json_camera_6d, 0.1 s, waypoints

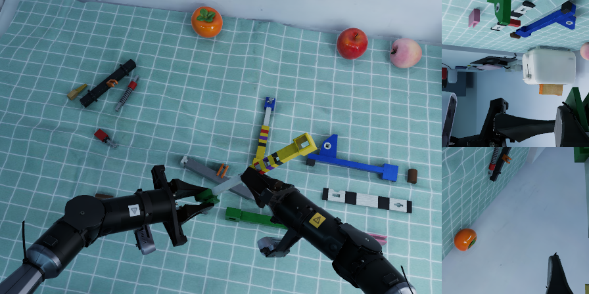R 58 55 824, -67 -53 52, -49 -20 -85, 35. L -32 95 848, 84 -7 54, -32 -86 39, 23. Camera 1022, 0 -42 -91
{"right": {"position": [0.058, 0.055, 0.824], "rotation": [-0.554, 0.823, 0.124, -0.493, -0.204, -0.846], "gripper": 0.035}, "left": {"position": [-0.032, 0.095, 0.848], "rotation": [-0.436, 0.499, 0.749, -0.320, -0.864, 0.390], "gripper": 0.023}}

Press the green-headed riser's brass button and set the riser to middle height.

{"right": {"position": [0.059, 0.051, 0.819], "rotation": [-0.571, 0.812, 0.123, -0.480, -0.208, -0.852], "gripper": 0.035}, "left": {"position": [-0.031, 0.095, 0.848], "rotation": [-0.445, 0.497, 0.745, -0.333, -0.864, 0.377], "gripper": 0.000}}
